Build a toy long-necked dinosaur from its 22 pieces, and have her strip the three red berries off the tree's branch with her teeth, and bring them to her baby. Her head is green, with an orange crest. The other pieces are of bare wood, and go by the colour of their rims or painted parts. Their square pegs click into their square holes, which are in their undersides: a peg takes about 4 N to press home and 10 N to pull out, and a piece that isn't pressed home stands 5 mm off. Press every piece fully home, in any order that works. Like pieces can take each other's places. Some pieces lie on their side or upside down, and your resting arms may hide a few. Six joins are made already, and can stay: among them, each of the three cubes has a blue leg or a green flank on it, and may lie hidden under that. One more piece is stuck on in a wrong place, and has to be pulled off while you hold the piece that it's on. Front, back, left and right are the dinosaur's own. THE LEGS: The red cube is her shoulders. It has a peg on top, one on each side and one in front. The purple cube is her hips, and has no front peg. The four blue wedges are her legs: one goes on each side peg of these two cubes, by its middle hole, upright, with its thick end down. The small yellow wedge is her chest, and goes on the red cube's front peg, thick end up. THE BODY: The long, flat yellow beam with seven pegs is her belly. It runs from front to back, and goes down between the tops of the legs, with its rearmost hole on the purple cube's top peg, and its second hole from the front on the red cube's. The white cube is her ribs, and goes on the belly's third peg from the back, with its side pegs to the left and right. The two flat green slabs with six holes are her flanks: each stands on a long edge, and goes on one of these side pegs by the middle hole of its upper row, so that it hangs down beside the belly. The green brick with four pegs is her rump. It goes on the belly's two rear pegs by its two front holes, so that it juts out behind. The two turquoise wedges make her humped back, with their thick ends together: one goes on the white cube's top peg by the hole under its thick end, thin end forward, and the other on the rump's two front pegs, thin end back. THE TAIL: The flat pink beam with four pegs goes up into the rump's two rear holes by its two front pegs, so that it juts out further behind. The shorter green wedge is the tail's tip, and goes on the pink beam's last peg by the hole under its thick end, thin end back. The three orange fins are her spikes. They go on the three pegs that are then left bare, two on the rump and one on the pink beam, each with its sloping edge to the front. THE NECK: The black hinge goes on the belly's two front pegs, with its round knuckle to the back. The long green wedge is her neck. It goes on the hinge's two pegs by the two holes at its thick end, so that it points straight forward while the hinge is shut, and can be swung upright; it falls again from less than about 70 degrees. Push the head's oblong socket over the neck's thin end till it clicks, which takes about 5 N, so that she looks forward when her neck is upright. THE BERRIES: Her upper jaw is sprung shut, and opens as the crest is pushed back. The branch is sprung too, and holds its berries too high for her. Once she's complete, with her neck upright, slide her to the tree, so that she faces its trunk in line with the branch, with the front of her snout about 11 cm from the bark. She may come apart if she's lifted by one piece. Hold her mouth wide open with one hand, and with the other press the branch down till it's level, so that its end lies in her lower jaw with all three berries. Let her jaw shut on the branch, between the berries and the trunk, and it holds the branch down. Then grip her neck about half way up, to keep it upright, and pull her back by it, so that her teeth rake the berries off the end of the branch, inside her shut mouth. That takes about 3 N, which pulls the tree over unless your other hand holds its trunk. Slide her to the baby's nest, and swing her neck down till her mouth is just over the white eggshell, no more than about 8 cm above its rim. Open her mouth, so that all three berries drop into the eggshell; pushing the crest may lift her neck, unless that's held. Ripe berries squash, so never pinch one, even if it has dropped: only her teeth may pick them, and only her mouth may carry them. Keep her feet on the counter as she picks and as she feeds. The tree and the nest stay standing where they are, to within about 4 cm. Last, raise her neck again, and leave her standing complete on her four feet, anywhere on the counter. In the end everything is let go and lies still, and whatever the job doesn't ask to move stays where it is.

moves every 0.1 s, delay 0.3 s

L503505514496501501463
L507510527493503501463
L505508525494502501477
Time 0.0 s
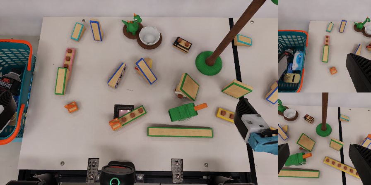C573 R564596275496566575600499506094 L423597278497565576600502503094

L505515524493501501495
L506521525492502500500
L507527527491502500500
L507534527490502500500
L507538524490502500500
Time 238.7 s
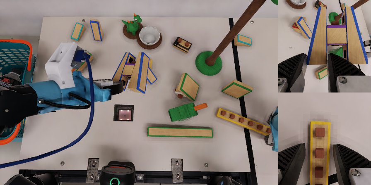C573 R610669268524597492468500405031 L487621291560572535580448471031

R498504499501504500470
R498504499501504500490
R498504500501504500490
R498504499501505500490
R498504499501505500490
R498504499501504500490
R498504499501504500490
R498504499501504500490
R498504500501505500490
R498504499501505500490
R498504499501505500490
R498504500501504500490
R498504499501504500490
R498504499501504500490
R499503500501503500490
R499501500500501500490
R500500500
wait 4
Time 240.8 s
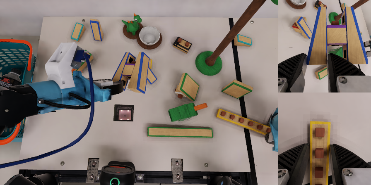C573 R611669268524597492470500405031 L487621291560572535580448471031

hold
R500489501 L506484500503502502490
R500477501 L512468500505503503490
R497466505506497498490 L517450499508505505490
R493459509512494497490 L519442498510505507490
R489458513516490497490 L519442497512507510490
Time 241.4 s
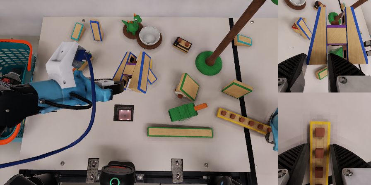C573 R611667268525597492468501405031 L489617291559572537581450468031

R486458516518488497490 L518446497514507511490
R484460517519487497490 L514458498515508512490
R482462518520486498490 L510468498516508512490
R479467519519484499490 L505482499517508512490
R478470520520484500490 L502492499518508512490
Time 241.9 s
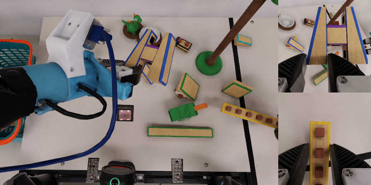C573 R608650273529594516479522405031 L499593291556570544580467451031

R475474519519483501490 L498503500519509511490
R472477519519483502490 L496509500520510510490
R469480519518482503490 L492516500521510508490
R467481518518481504490 L490520499522510507490
R465484516516481506490 L488525499522510506490
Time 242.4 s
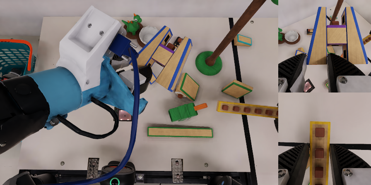C573 R599639279521587544499546411031 L501592291551568553576493435031

R464486515515482507490 L486529499522509505490
R471490510511486505490 L490519499517507503490
R470493507509487506490 L489519499516506502490
R468493506508487507490 L488521499516507502490
R468494506507487507490 L487522499516507502490
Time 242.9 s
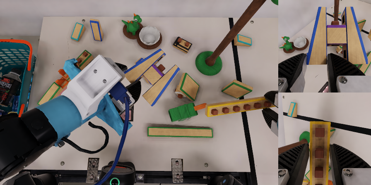C573 R586633284500577564514564424031 L495608290552558562565520427031

R465494505507486508490 L486525500516506502490
R464494505506486508490 L484527500516506502490
R463494504506486509490 L484527500516506501490
R460494503505486510490 L484528499516506502490
R457495502504486510490 L483528499516506501490
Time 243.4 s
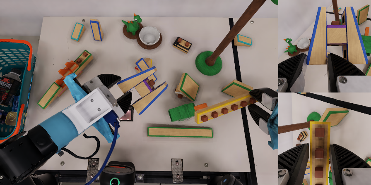C573 R576632286483571568519570431031 L490620289556550566557535426031

R456496501503486511490 L483528499517506501490
R453496500501486511490 L483528498517506501490
R451495499500485511490 L483528498517506502490
R451495498499486512490 L483527498516505502490
R451495497498488512490 L490517499511504501490
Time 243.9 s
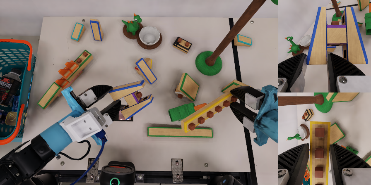C573 R562630287464565567522575438031 L482636289560539570548552430031

R451495496496489511490 L496505499507502500490
R451494496495489510490 L501497500504501498490
R466495499497493508490 L500496501
R468492500497495506490
R464490500497494506490
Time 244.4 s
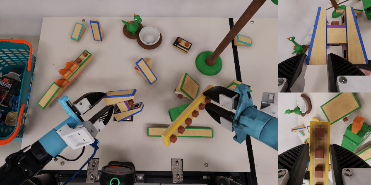C573 R542629284444562554526576440031 L478643288562530572543563436031

R457489499496493506490
R470492499497495504490
R470492499497496503490
R466491498496496502490
R462489497496495502490
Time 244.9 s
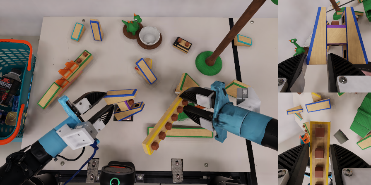C573 R527627283434561543527574438031 L478642289563529572544563436031

R470491499497496502490
R475494499498497501490
R478496499498498501490
R479496500
R482496501499499501490
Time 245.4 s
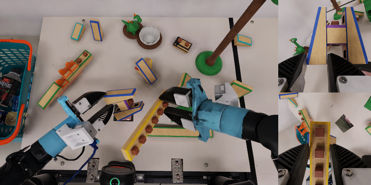C573 R515625281430563535531571437031 L478643289563529572545562436031

R485496501
R487496501
R488496501500500501490
R489496502
R489496502499500501490
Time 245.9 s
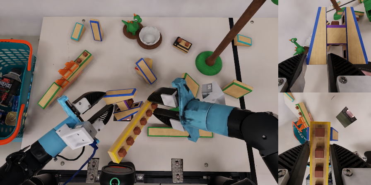C573 R508625280430564532534569436031 L478643289563529572545562436031

R490496502
R493496502
R495497502
R497497503
R497496503
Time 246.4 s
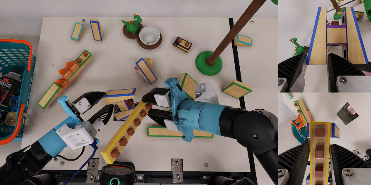C573 R505624279430564530534568435031 L478643289563529572545562436031

R497497502
R497496502
R497496502
R497496503
R497496503
R497496502
R497497502
R497497502
R497497502
R497497503501499500490
R496498503
R495498502
R495500501
R495500501
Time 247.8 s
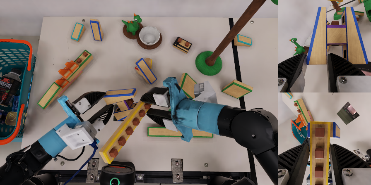C573 R505624280430565530534568435031 L478643289563529572545562436031

R495500502
R495500501
R495501501
R495501501
R495502501
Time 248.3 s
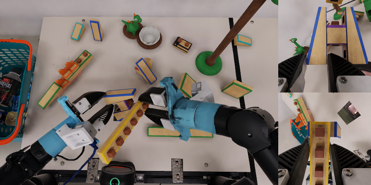C573 R503625280430565530535568436031 L478643289563529572545562436031

R496502500
R496502500
R496503500
R496504500
R497504500
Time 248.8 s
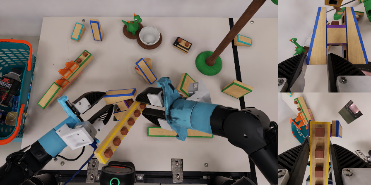C573 R501625280429564530535568436031 L478643289563529572545562436031

R498503500
R499502500
R499502500
R499502500
R499502500
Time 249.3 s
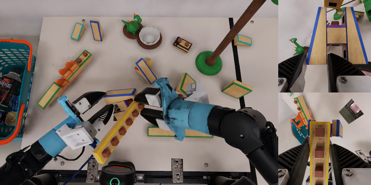C573 R501626280429564530535568436031 L478643289563529572545562436031

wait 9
R499500499
R498501499
R497502499
R497502499
R497502499
